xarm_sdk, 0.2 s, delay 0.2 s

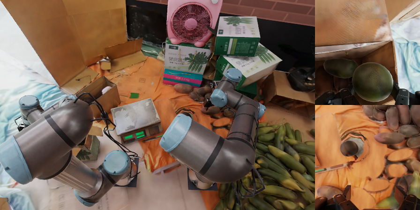R 360 -299 337, 0 0 -100, 9 -100 0, 83. L 145 740 289, -19 36 -91, -2 93 37, 69. Camera -195 43 1211, 54 0 -84, 4 -100 2
right.set_servo_cartesian([359.6, -299.2, 336.8, -179.8, -0.2, 5.0])
right.set_gripper_position(805)
left.set_servo_cartesian([145.4, 740.2, 289.2, 157.8, -9.9, -174.6])
left.set_gripper_position(665)

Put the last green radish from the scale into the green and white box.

right.set_servo_cartesian([359.6, -299.1, 336.7, -179.8, -0.2, 5.0])
right.set_gripper_position(807)
left.set_servo_cartesian([147.0, 741.1, 264.8, 158.9, -10.7, -174.8])
left.set_gripper_position(316)
